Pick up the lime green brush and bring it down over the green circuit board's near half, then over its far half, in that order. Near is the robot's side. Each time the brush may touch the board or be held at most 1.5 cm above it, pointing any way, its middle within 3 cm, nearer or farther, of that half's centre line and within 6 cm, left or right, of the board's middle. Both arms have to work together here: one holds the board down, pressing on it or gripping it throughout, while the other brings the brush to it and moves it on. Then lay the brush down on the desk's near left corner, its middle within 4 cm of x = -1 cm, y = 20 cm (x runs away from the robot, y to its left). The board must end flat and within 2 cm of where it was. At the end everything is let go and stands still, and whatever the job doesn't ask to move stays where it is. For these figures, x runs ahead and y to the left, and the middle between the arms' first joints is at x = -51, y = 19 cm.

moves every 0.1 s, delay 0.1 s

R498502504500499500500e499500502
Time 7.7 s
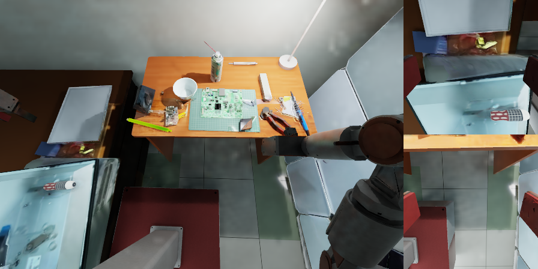C567 R558616290502596526600499496084e571601216 L342610316498600498600502497085e333587258

R494507516501495501500e498499505
R487512531501491502500e494499511
R481517543502488503500e491498517
R476522551503485503500e489497520
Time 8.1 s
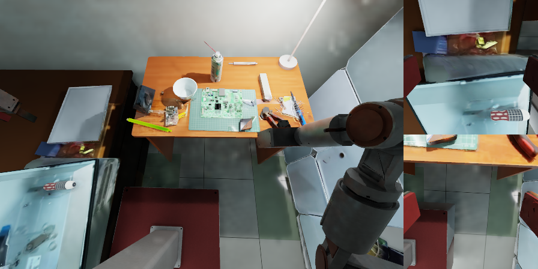C567 R554620302496596528600502508084e568601221 L342610316498600498600502497085e333587257

R472525555504484502500e487496523
R470526555504484501500e486494524
R470527552504485501500e487493524
R473525546504487500500e488493522
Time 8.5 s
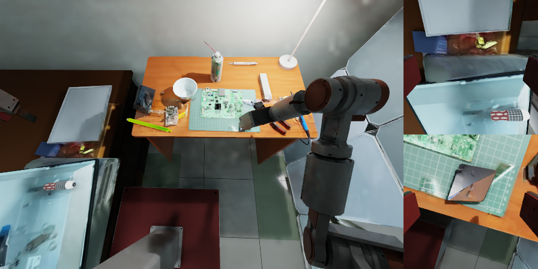C567 R542631326487594532595502532084e563599230 L342610316498600498600502497085e333587257

R477522537504489500500e490494518
R483517527503491500500e493495514
R491511516501495499500e496497509
R498505506e499499503
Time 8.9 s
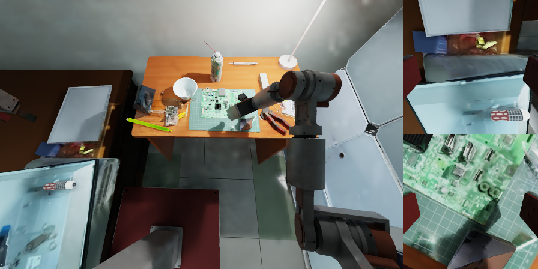C567 R534638338483593533590500544084e559597237 L342610316498600498600502497085e333587257

R500502500
R502502499
R502502499
R502502499
R502502499
R501501499
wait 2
L501501500500501500500e500500500
L504503502500504499500e501500500
L509506504499508497500e502500501
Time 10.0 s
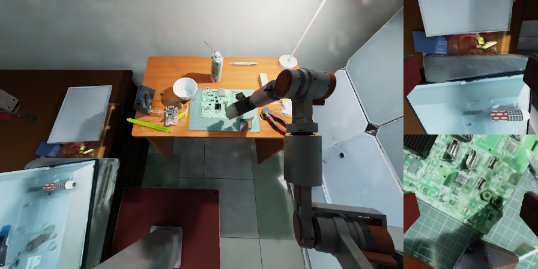C567 R534638339483593534590500544084e558596238 L342610316498600498600502496085e333587258

L515509506499512495500e502499501
L519512508499516494500e502500501
L523515508499519492500e503500501
L527517508499521491500e504500501
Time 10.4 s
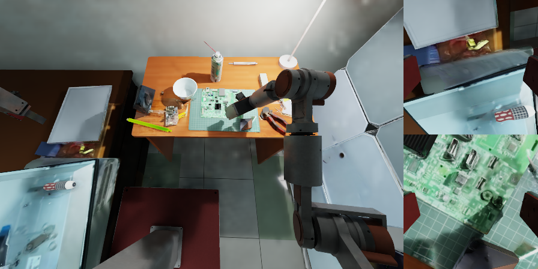C567 R534638339483593533590500544084e558596238 L350616319506600495596493472085e334587258

L532518508499523489500e505500502
L535518508500524488500e505499502
L538519507501525487500e505500502
L540519506502526485500e505500501
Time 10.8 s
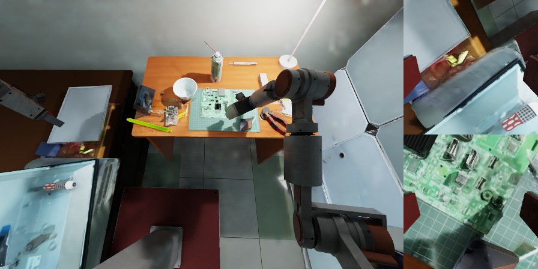C567 R534638339483593533590500544084e558596238 L362622321519598490580479444085e336587259

L542518505503526483500e505500501
L544517504504524483500e506500501
L545515502506523482500e506500501
L544514501507522482500e506500501
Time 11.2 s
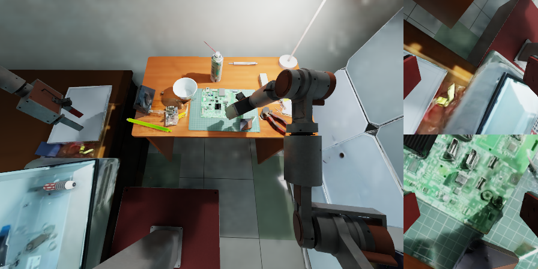C567 R534638339483593533590500544084e558596238 L383630323541590484541466415085e339587259

L543512501507521482500e506499502
L543510501508519481500e506498503
L541508502509516482500e506499502
L538507502509514483500e506499502
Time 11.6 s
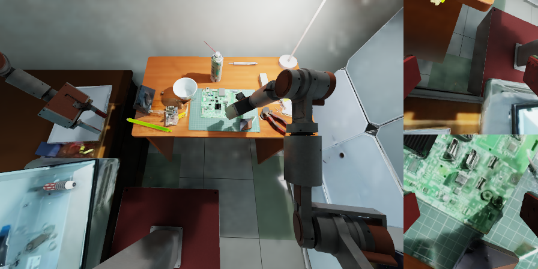C567 R534638339483593533590500544084e558596238 L398635323557580479509469405085e341587260

L535506502509512483500e505498503
L532504502509510485500e505499502
L529503503509508486500e505499502
L525503503508506488500e504499502
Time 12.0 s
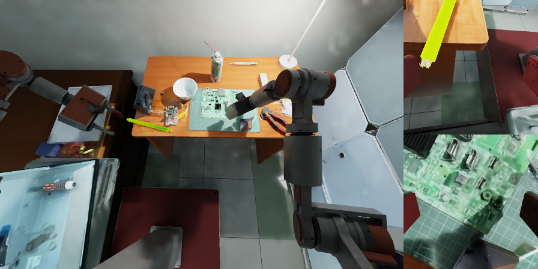C567 R534638338483593533590500544084e558596238 L414637324572566478484485402085e343586261

L521502503507505490500e503499501
L517501503507504491500e503499501
L513501503506502493500e503500500
L510501502504501495500e502500500
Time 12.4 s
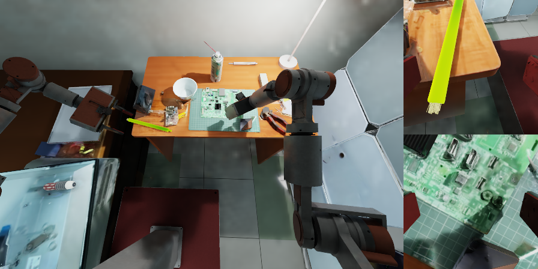C567 R534638338483593533590500544084e558596238 L421638325579558479477497403085e344586261

L506501501502501497500e501499501
L502501500e501499501
hold
hold
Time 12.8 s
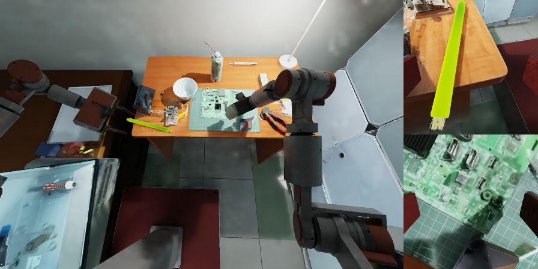C567 R534638338483593533590500544084e559596238 L423638325581556480476500403085e345586261

hold
hold
R501502500501500500460 L501502501500500500485
R501505499501500500460 L502504502500500501485
R502505498500500500460 L503504503500500501494
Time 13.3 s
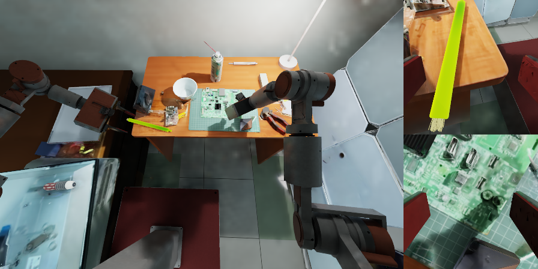C567 R534639338483593534590500544058e559597237 L423639325581556480476500403074e345586261

R501504498500500500460 L503503502
R501503499500500500463 L502502502
R501503499500500500481 L501503501
R501504499 L501503501
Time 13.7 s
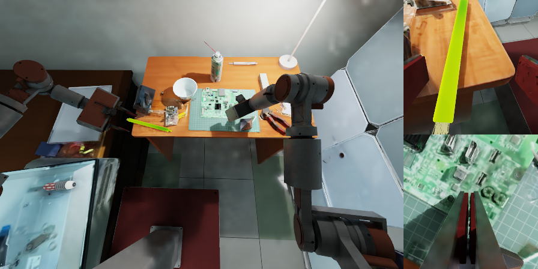C567 R534640338483592534590500544001e559597236 L424640326580556480476500403071e346585262

R500504500 L501504501
R500503500 L501503501
R500502500 L501502501
R500502499 L501502501
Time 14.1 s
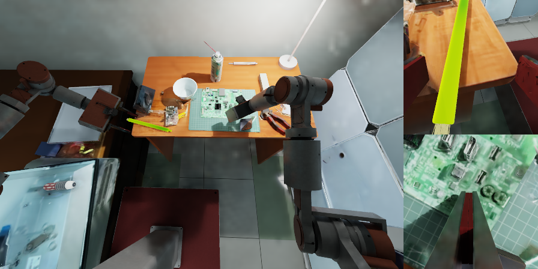C567 R534642338483592534590500544000e559597235 L425642326580556480476500403071e347584263

R500502499 L501502501
R500502500 L501502500
R500502500 L500502500e494499501
R500503500 L500502500e494499501
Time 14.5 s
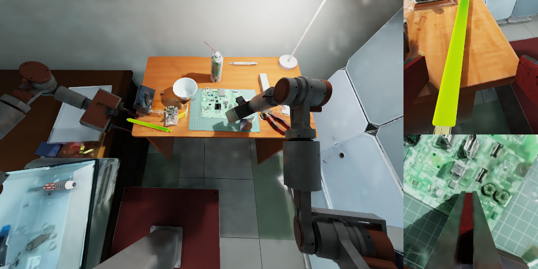C567 R534642338483592534590500544000e559598235 L426642326580556480476500403071e347584264

R500503500 L499503500
R500502500 L500502500
R500502500 L499502500
R500503500 L500503500
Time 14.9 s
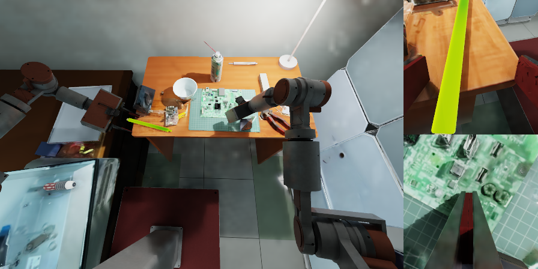C567 R534643338483592535590500544000e559598235 L426642326581556480475500403070e346583264

R500500500 L500500500
R500500500 L500500500
hold
hold
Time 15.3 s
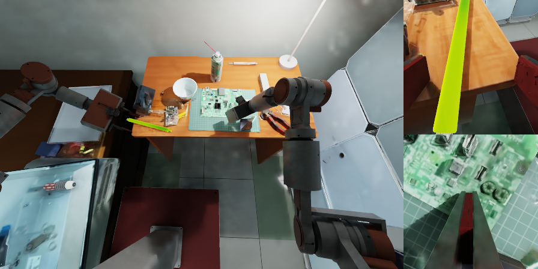C567 R534643338483592535590500544000e559598235 L426642326581556480476501403070e346583264

hold
hold
R500501500
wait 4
L500500500500500500483
L500499500500500500483
L500499499500500500460
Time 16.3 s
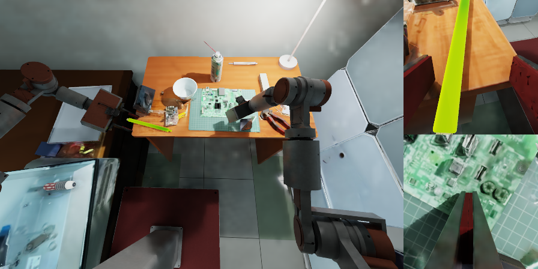C567 R535643338484592535590500544000e559597235 L426642326581556480476500403058e346583264

L500500500500500500460
L499500500500500500462
L500500500500500500478
L500500501500500500488
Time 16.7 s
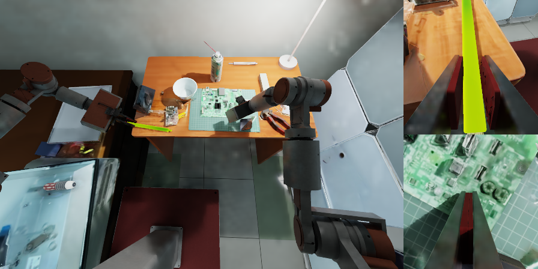C567 R535643338484592535590500544000e559597235 L426642326581556480476500403013e346583264

L500500500500500500488
L500500500500500500488
L504487500500499500490
L509473501500497500490
L524471501501493500490
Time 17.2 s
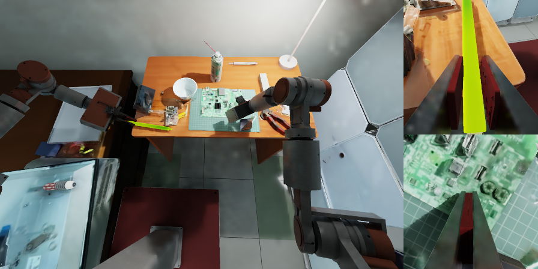C567 R535643338484592535590500544000e559597235 L427639327581556482478500402013e347585262

L536474500500489500490
L542474499500488499490
L542474500501488499490
L542474500501488500490e514509486
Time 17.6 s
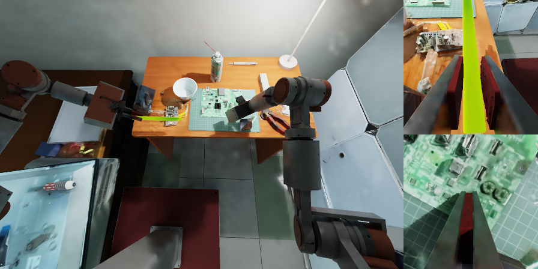C567 R535643338484592535590500544000e559597235 L443626327583556497496500400013e352591254

L542473500501488500490e512506490
L540474501501489500490
L541474501500488499490
L525484500500493499490
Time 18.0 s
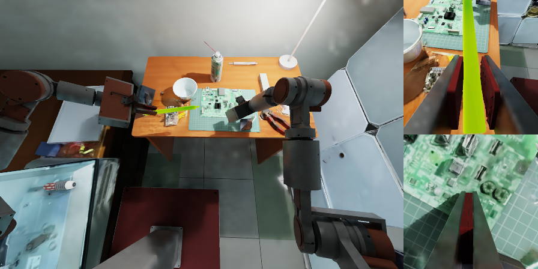C567 R535643338484592535590500544000e559597235 L458616327582556510512500401013e358594250

L508496499e496499502
Le490499505
hold
hold
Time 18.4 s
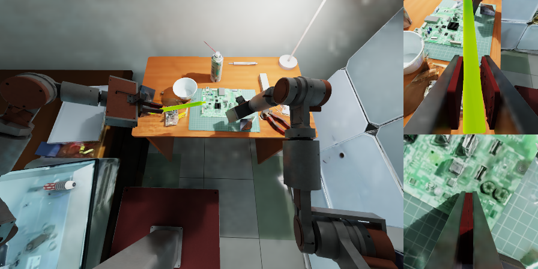C567 R535643338484592535590500544000e559597235 L463614327582556513516500401013e361594249

hold
L504503502500499500490e501499502
L517513508498495501490e507497504
L532525515496491501490e516494506
L543533518497489501490e523491508
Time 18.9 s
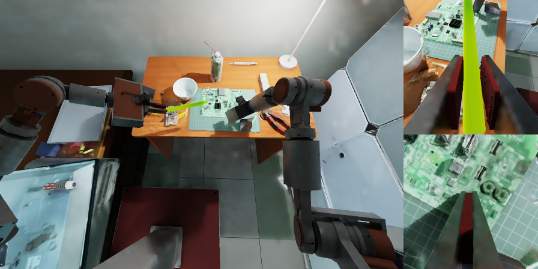C567 R535643338484592535590500544000e559597235 L467618329581557516521497402013e363593250

L549537517498488501490e527489508
L551535513501489501490e529488508
L547529510503491500490e528487508
L541522505504494500490e524487507
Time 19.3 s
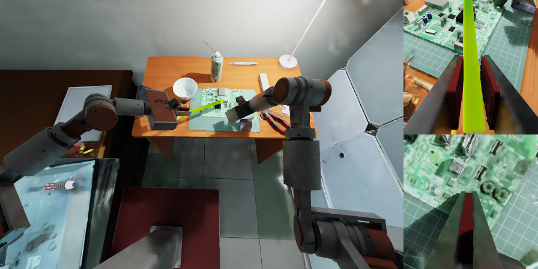C567 R535643338484592535590500544000e559597235 L487633335576558529538496408013e374589252

L532515502504496499490e520489505
L519507500503499499490e512494502
L507502500e505497501
hold
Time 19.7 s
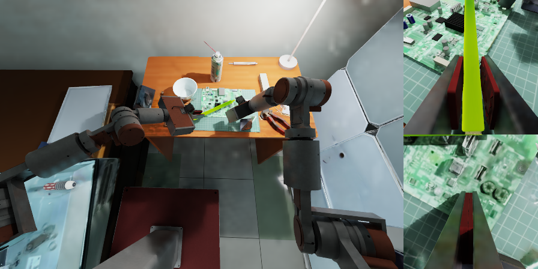C567 R535643338484592535590500544000e559597235 L498639336575556535543499409013e381585254

hold
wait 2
L500492504500497500490
L500483508500494500490
L501480517501489500490
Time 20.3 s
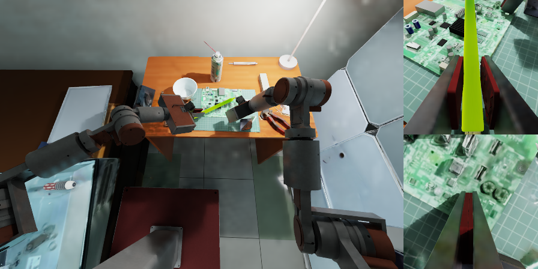C567 R535643338484592535590500544000e559597235 L498636338574556537545500411013e382585254

L501482524501484500490e503490511
L501494517501490501490e501491512
L501501509502497502490
L500506506500497500490
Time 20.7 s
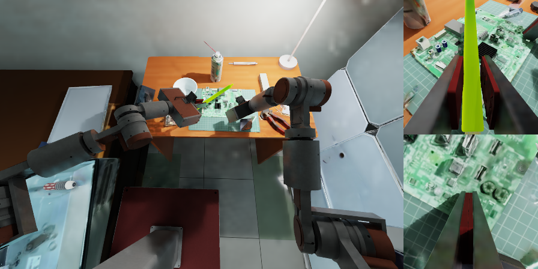C567 R535643338484592535590500544000e559597235 L499631345567556549559500419013e384583256

L500506505501498500490
L500505505501498500490
L500504504
L500504504500499501490
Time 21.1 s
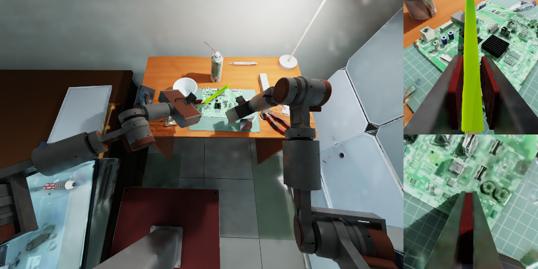C567 R535643338484592535590500544000e559597235 L498634347565556552562500422013e385581257

L500504503500498501490
L500503503
L500503503501499500490
L500503503
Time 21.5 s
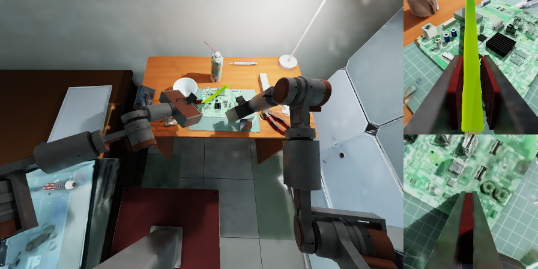C567 R535643338484592535590500544000e559597235 L499636348563556553564500424013e385579259

L500503502500499500490
L500502502
L500502502
L500502502500499500490
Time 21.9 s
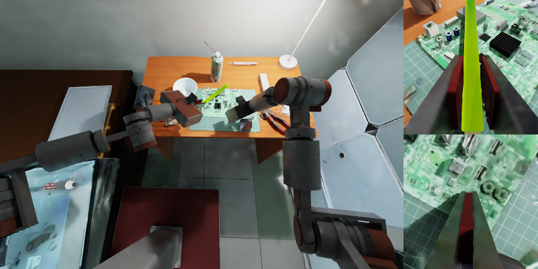C567 R535643338484592535590500544000e559597235 L499637349563556554565500424013e386578260

L500502501
L500501501
L500501502500499500490
L500502502
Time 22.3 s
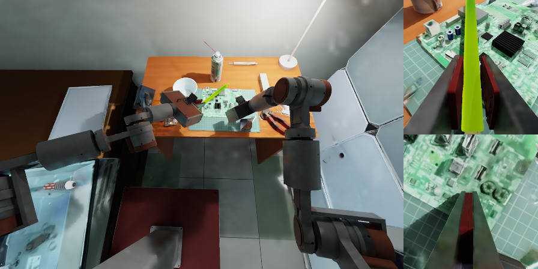C567 R535643338484592535590500544000e559597235 L499638349562556555567499425013e386577261

L500502501
L500502501500499500490
L500502502
L500501502
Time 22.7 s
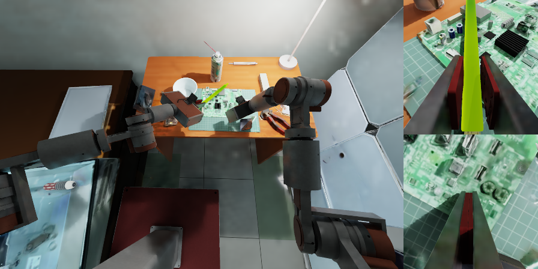C567 R535643338484592535590500544000e559597235 L499639350561556555567499426013e386576262

L500501501
hold
hold
hold
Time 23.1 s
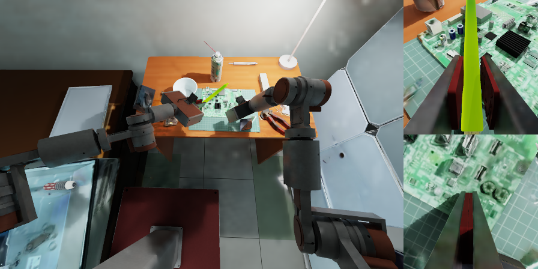C567 R535643338484592535590500544000e559597235 L499639350561556556567500426013e385575263

hold
L497490498500502500490
L495480495500504500490
L480475485500510500490
L467472475500516501490e433510513
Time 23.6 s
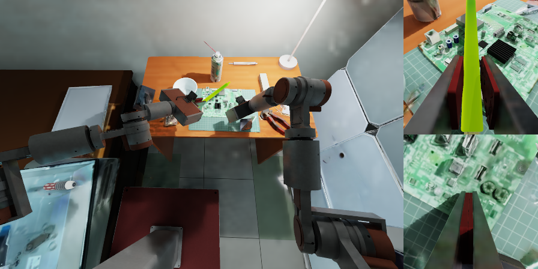C567 R535643338484592535590500544000e559597235 L498632347565555552562500422013e378575266

L461473471499518500490
L463472471499517499490
L461472473499517500490e443492510
L462471471499518500490
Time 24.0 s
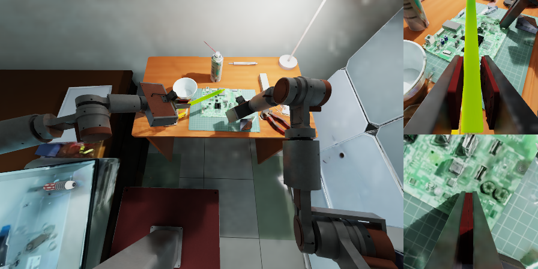C567 R535643338484592535590500544000e559597235 L483620336576555533539501408013e352575273

L462470471499517500490
L462471472500517501490e454478509
L478483485499510500490e476490502
L493496497
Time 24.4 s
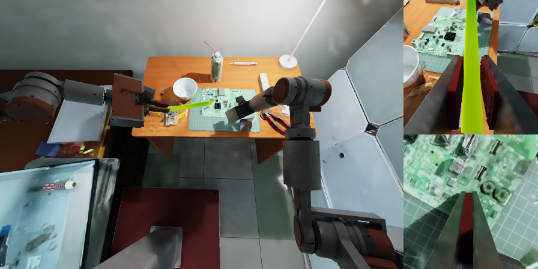C567 R535643338484592535590500544000e559597235 L467608325582556513515501401013e333568278

hold
hold
hold
L498502501e499503497
L491509502e497509493
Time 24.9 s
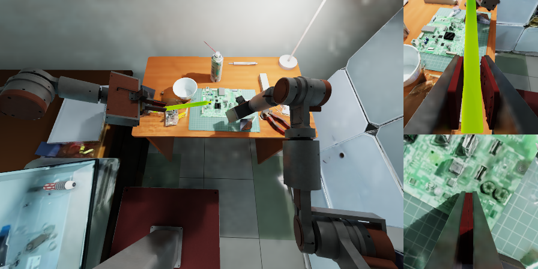C567 R535643338484592535590500544000e559597235 L467608325582556512514500401013e331568277

L483519502500501501490e495516486
L475528501e493523479
L469535498499502501490e492527474
L464540494499503501490e492528470
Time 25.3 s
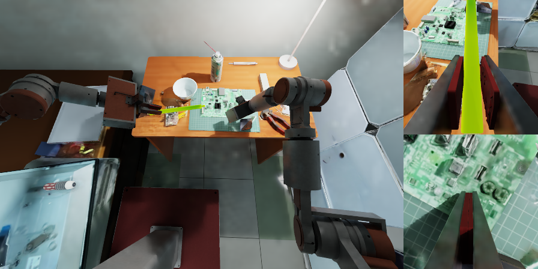C567 R535643338484592535590500544000e559597235 L459616326582556511512502401013e329575271

L462541490498503500490e491528467
L462541487498503500490e492526466
L465538484498503499490e493523467
L470532483499503498490e493519471
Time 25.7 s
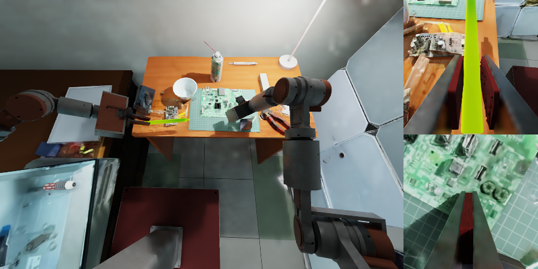C567 R535643338484592535590500544000e559597235 L444633322582557506507501400013e325586258

L477525485e495514477
L486515491499501499490e497508486
L494506496e499503495
hold
